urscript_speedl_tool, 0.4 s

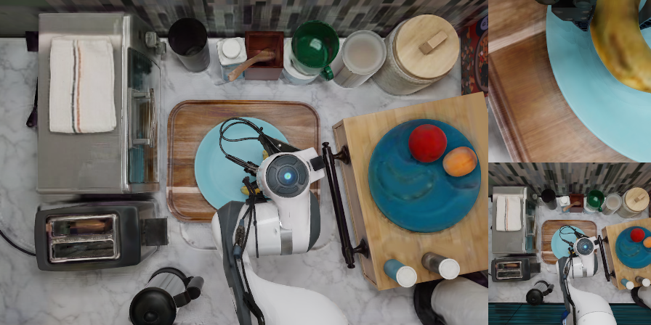R 63 1027 7, 0 100 0, -92 0 40, 39. Camera 1082, 0 100 4, 100 0 0

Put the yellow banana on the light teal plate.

speedl(in_tool([0.002, 0.006, 0.034, 0.00, 0.00, 0.00]), a=5)
rq_move(254)
